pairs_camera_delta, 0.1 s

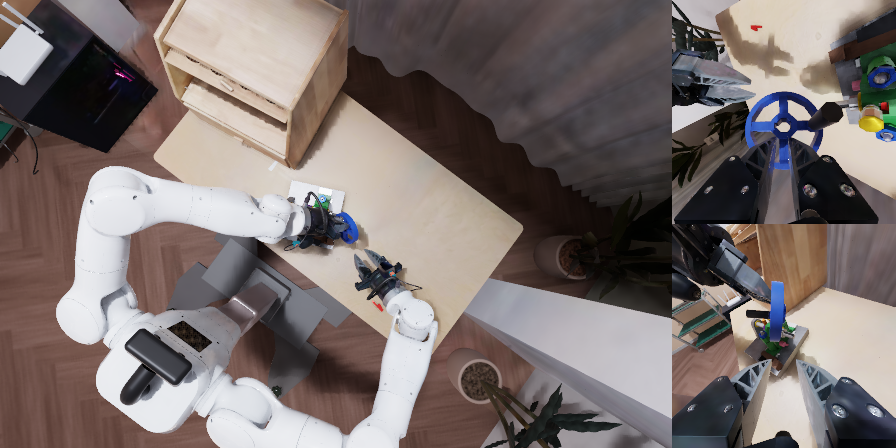R 78 96 1080, -51 -61 60, 86 -38 35, 31. L 22 -5 1049, 70 4 72, -60 -52 61, 12. Camera 1280, 0 -5 -100

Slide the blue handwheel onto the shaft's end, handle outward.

R: position x=+0 y=+0 z=+0 grip=-1 | L: position x=+2 y=+10 z=+18 rotation rx=+7.8 ry=-1.2 rz=+4.0 grip=-12
